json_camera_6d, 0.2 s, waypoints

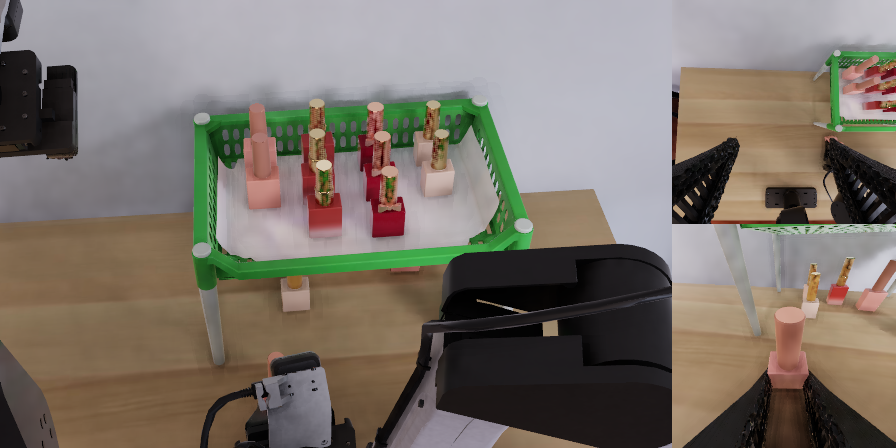R -51 173 840, -23 -41 88, 97 -16 18, 32. L -252 -58 675, -2 28 96, 100 -8 5, 94. Camera 742, 0 -70 -71
{"right": {"position": [-0.051, 0.173, 0.840], "rotation": [-0.071, -0.895, -0.440, 0.970, -0.165, 0.177], "gripper": 0.032}, "left": {"position": [-0.252, -0.058, 0.675], "rotation": [-0.091, -0.957, 0.274, 0.996, -0.080, 0.049], "gripper": 0.094}}

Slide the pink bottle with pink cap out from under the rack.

{"right": {"position": [-0.050, 0.173, 0.840], "rotation": [-0.070, -0.895, -0.440, 0.970, -0.163, 0.178], "gripper": 0.056}, "left": {"position": [-0.252, -0.058, 0.675], "rotation": [-0.090, -0.957, 0.274, 0.996, -0.080, 0.048], "gripper": 0.094}}
